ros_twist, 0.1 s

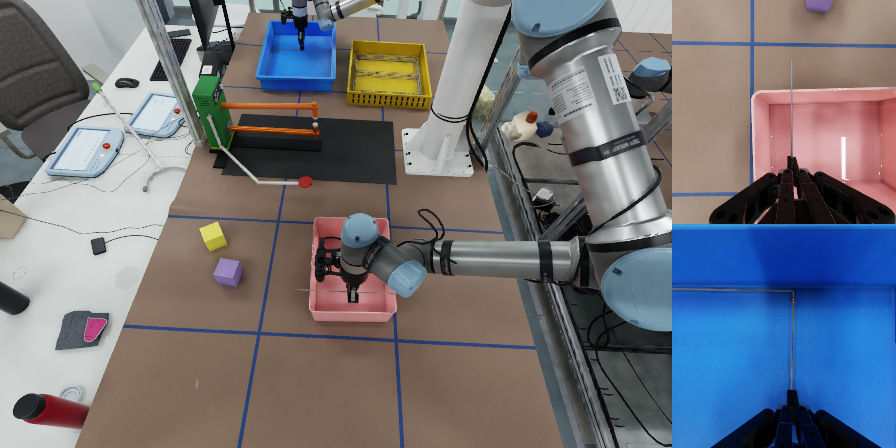R 623 -768 18, 0 0 -100, 2 -100 0, 4. L 341 698 112, 0 0 -100, 0 -100 0, 4. Camera 386 1100 1007, 1 -58 -82, -100 -4 2

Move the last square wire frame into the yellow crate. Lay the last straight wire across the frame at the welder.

right_twist: {linear: {x: 0.002, y: 0.009, z: 0.085}, angular: {x: 0.00, y: 0.00, z: 0.00}}
right_gripper: {position: 0.000}
left_twist: {linear: {x: 0.002, y: -0.001, z: 0.062}, angular: {x: 0.00, y: 0.00, z: 0.00}}
left_gripper: {position: 0.000}
